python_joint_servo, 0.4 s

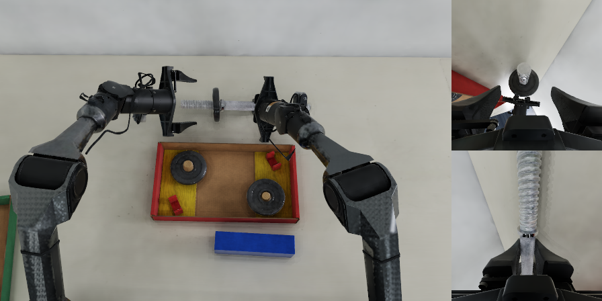R joints 21 135 -94 12 13 97, 549 -87 32, 60 27 -76, -79 2 -61, 24. L joints -8 132 -94 -69 44 -38, 520 89 93, 38 -70 -61, 86 1 52, 99. Camera 11 0 909, 42 0 -91, 2 -100 1
right.servo_j([0.363, 2.353, -1.647, 0.207, 0.219, 1.687])
right.gripper.move(0.024)
left.servo_j([-0.142, 2.295, -1.638, -1.198, 0.774, -0.656])
left.gripper.move(0.099)

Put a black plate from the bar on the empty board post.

right.servo_j([0.362, 2.351, -1.639, 0.215, 0.213, 1.680])
right.gripper.move(0.038)
left.servo_j([-0.143, 2.295, -1.638, -1.201, 0.774, -0.655])
left.gripper.move(0.100)
